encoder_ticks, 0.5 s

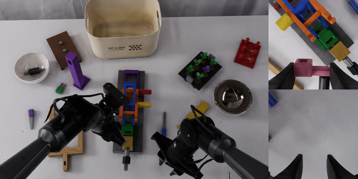R joints 23 95 -53 20 55 65, 208 -107 71, -13 22 -97, -73 -69 -6, 32. L joints -40 97 -73 -2 51 10, 311 56 141, 23 -19 -95, -72 -69 -4, 45. Camera -3 -4 968, 45 -1 -89, -3 -100 0
2312,3128,1445,2271,2674,2788,32,1590,3155,1215,2029,2631,2165,45

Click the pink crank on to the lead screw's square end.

2192,3111,1508,2430,2689,2716,33,1462,3140,1258,2101,2644,1799,0
